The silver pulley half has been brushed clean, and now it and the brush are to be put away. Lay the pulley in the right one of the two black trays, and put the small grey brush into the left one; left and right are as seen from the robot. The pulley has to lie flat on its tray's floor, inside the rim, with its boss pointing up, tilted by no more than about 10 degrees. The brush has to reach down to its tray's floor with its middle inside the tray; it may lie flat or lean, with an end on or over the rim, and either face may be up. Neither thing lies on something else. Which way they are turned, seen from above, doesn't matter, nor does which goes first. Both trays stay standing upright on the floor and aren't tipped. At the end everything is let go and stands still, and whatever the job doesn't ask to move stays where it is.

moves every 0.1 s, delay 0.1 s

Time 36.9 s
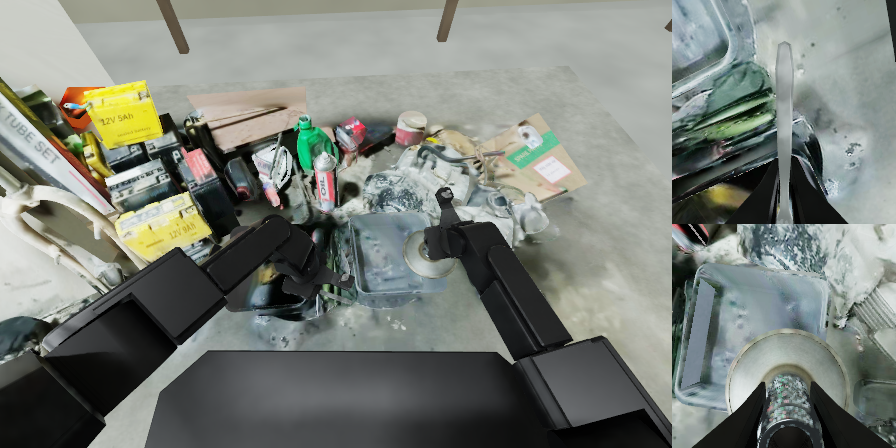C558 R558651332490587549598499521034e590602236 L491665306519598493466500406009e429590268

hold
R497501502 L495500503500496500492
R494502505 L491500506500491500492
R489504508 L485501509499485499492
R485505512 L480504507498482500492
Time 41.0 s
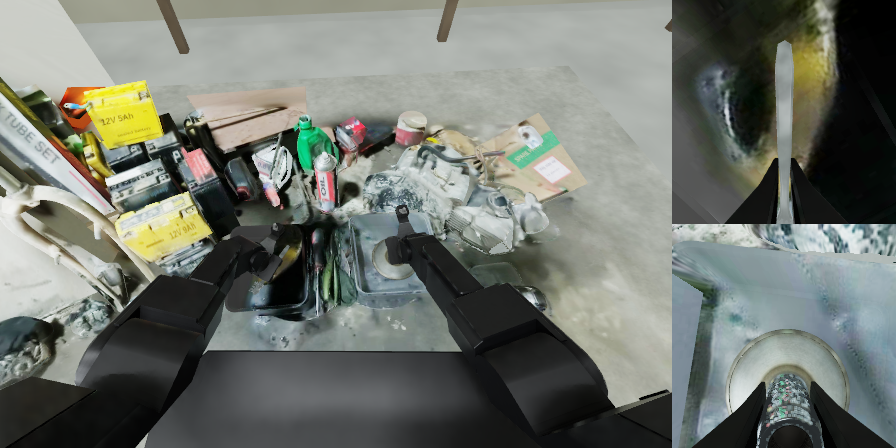C558 R543681344489586549598501519034e572600257 L457690330512598519587499451009e436597260

R497501503 L497503499
R497501503 L497503499
R497501503 L498503499
R498501502 L499502499
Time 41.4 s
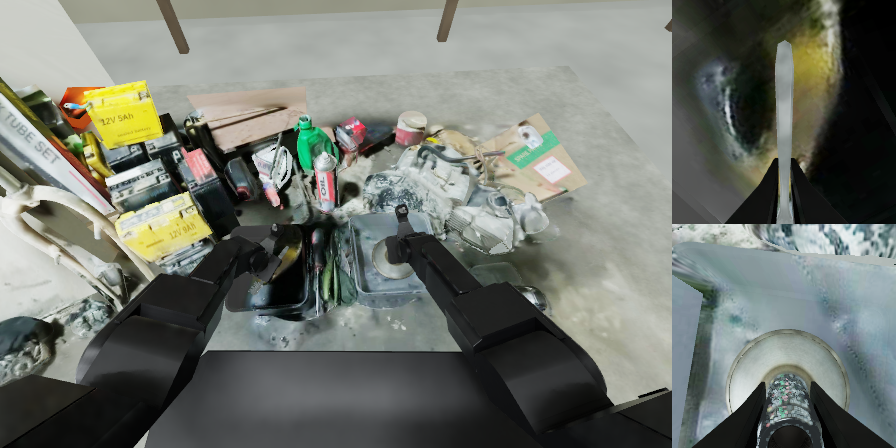C558 R543681344490586549598500520034e572600258 L457691329511598518587499451009e436597261

R498501502 L500502498
R498501501
R498501500
hold
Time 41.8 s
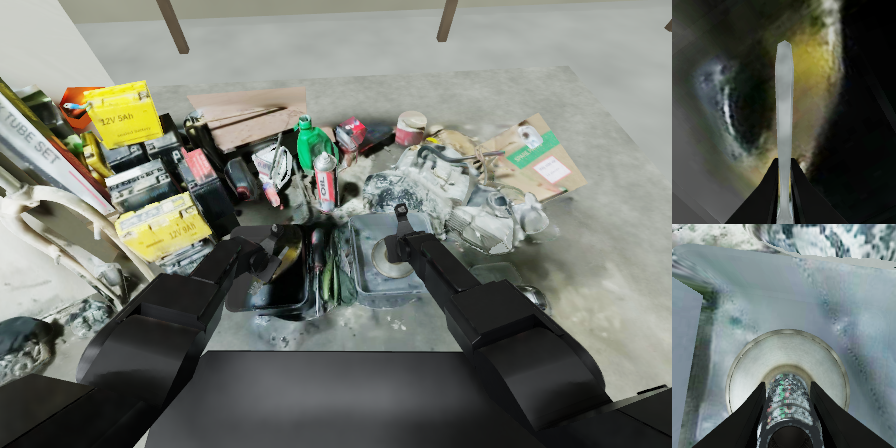C558 R543681345490586549598500520034e572600259 L457691329511598518587499451009e436596261

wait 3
R499501499499500500537 L500500500500500500518
R500501500499500500537 L500500500500500500518
R500501500500500500533 L500500500500500500514
R503504496499500500512
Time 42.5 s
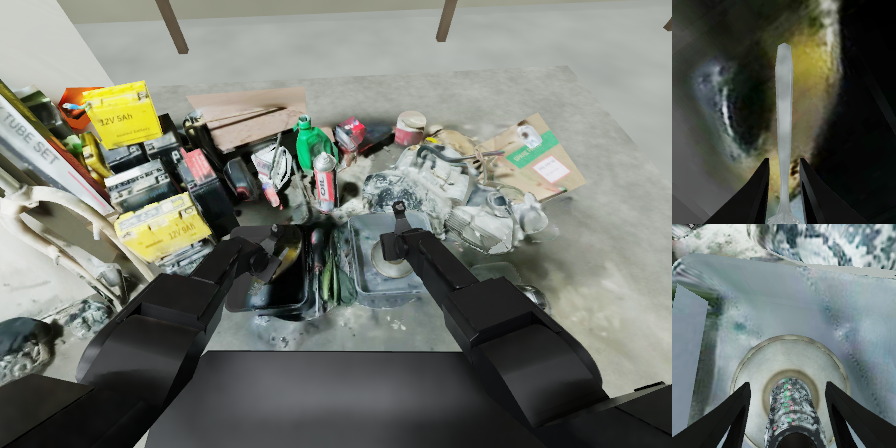C558 R541680346489586550598500521063e571599260 L457691329511598518587499451024e436596261

R505506493
R506506494
R503504495
R503503497
R503496497500501500506 L500493500500500500507
R503489496499501500506 L500486500500500500507
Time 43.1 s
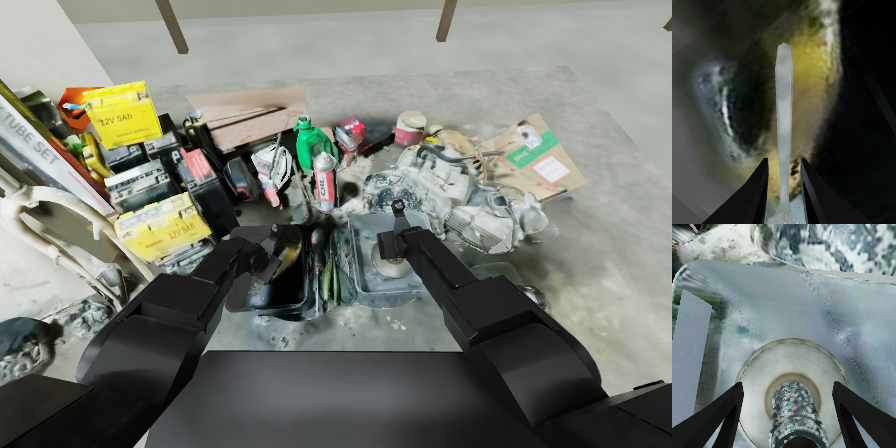C558 R541680346489586549598501521070e571600260 L456691329510598516587499451026e436597260

R502474498 L501468508504500499508
R501462502 L499460506504499499505
R499452505504500501500 L495452507505499499500
R498449506504500501500 L496447510505500499500
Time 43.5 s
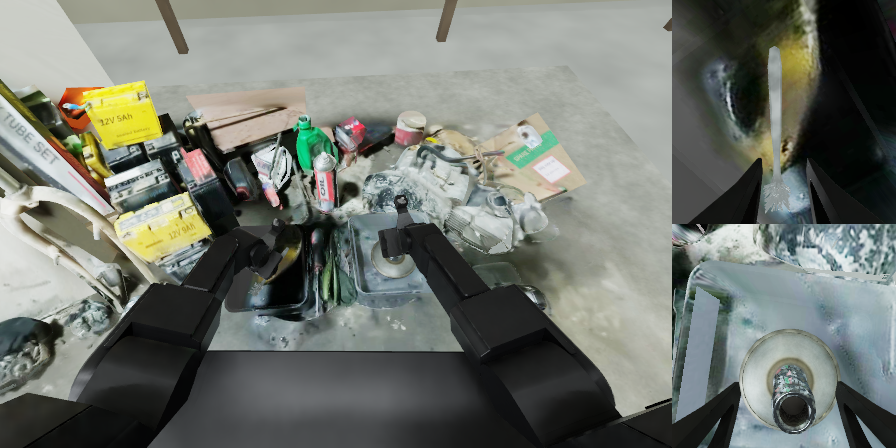C558 R542671344490588546598500521074e574601255 L458682328509599513587498451034e435599254

R498458504504500501500 L497453512506500499500
R500467504504500501500 L497463509506500499500
R502484500 L496480503504500500500
R504495499 L495491501
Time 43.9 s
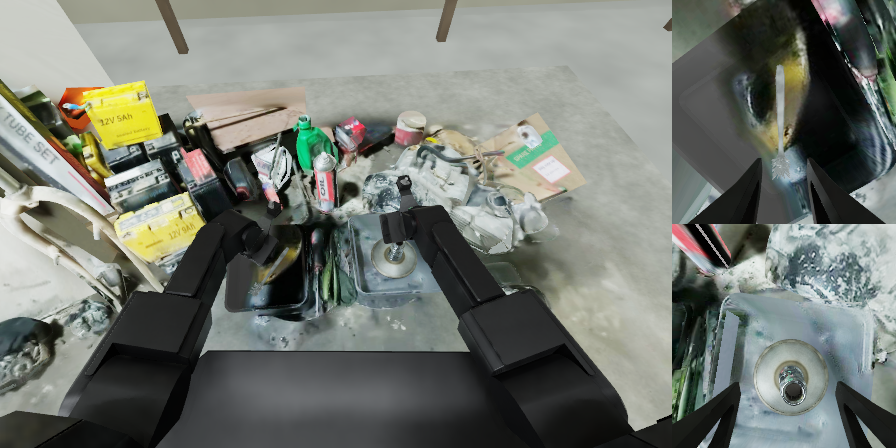C558 R540656346489586549598500522074e576602251 L458667330510598516587499451034e433600249

R504501497 L495496500
R504502497 L495496500
R503501498 L495495500
R503501498 L495495500
R503501498 L495497500
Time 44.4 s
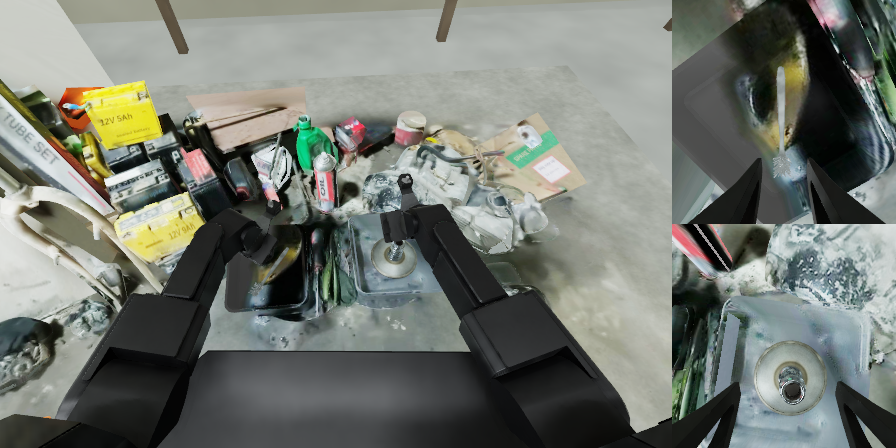C558 R541656346489586550598500522074e577602251 L458666330510598517587500451034e432601248

R502500499 L497499500
L500499500
hold
hold
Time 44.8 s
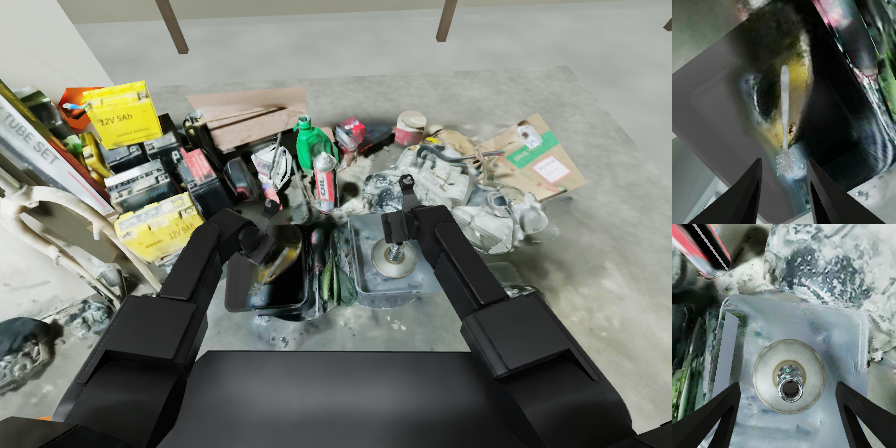C558 R541656345489586550598500521074e577602250 L457666330510598518587501451034e432601248

hold
hold
hold
hold
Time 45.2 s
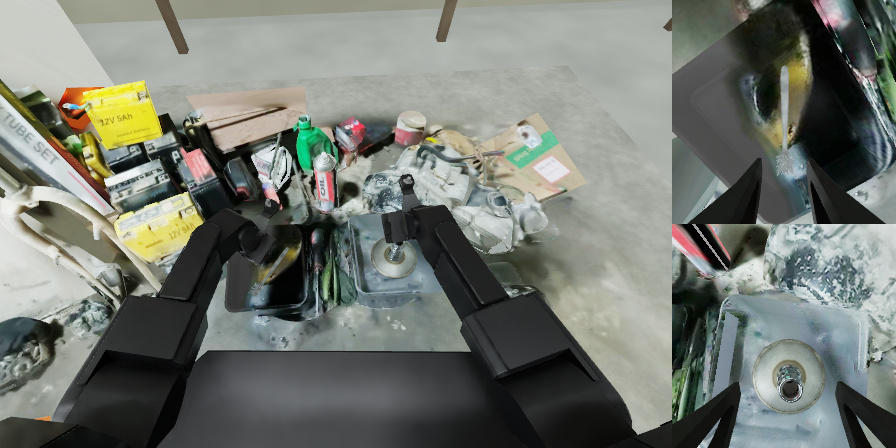C558 R541656345489586550598500521074e577602250 L457666330510598518587501451034e432601248

hold
hold
hold
hold
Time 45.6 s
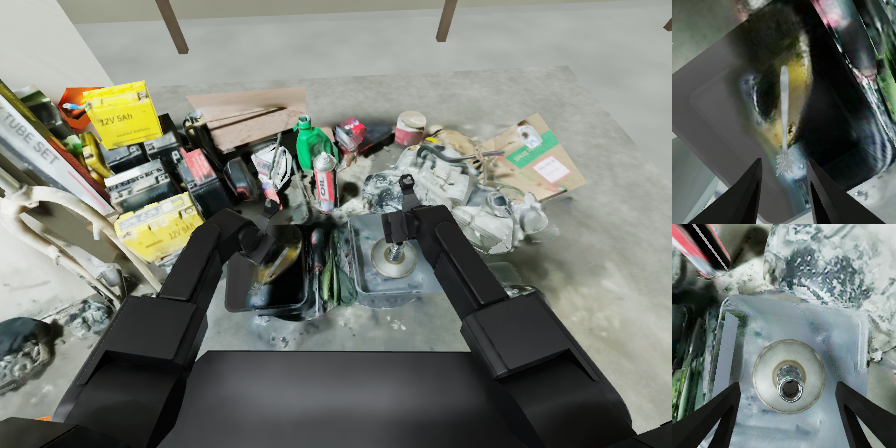C558 R541656345489586550598500521074e577602250 L457666330510598518587501451034e432601248

hold
hold
hold
hold
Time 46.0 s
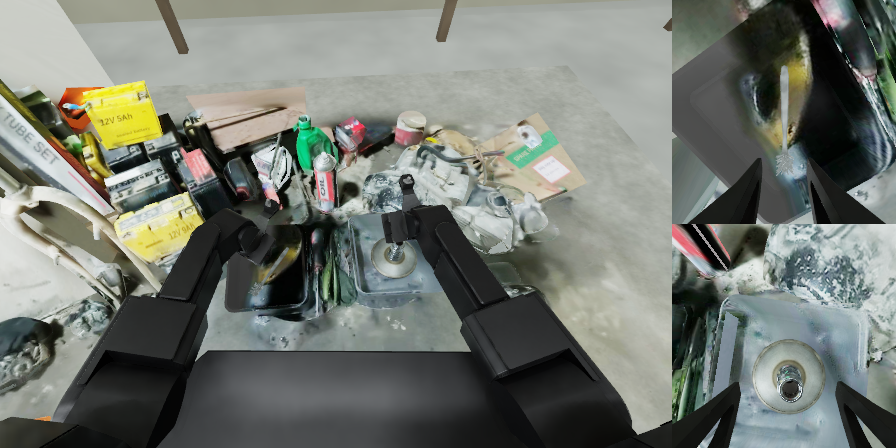C558 R541656345489586550598500521074e577602250 L457666330510598518587501451034e432601248

done
